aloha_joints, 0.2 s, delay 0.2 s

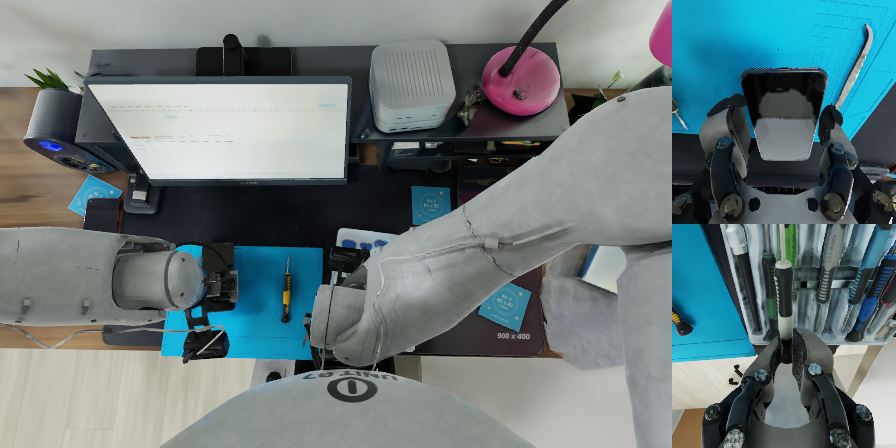R joints 15 -93 -44 -116 127 36 -35, 164 -5 55, -2 0 -100, -10 -99 0, 10. L joints -19 -42 63 -125 120 -40 -3, 221 259 42, 0 0 -100, -10 99 0, 65. Camera 185 9 757, 23 2 -97, 1 -100 -2
[-0.335, -0.728, 1.107, -2.183, 2.100, -0.696, -0.054, 0.54, 0.268, -1.625, -0.767, -2.032, 2.219, 0.626, -0.618, 0.09]

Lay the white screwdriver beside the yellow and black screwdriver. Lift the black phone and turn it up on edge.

[-0.432, -0.721, 1.149, -2.235, 2.085, -0.703, -0.035, 0.20, 0.228, -1.754, -0.688, -1.799, 2.171, 0.772, -0.469, 0.00]
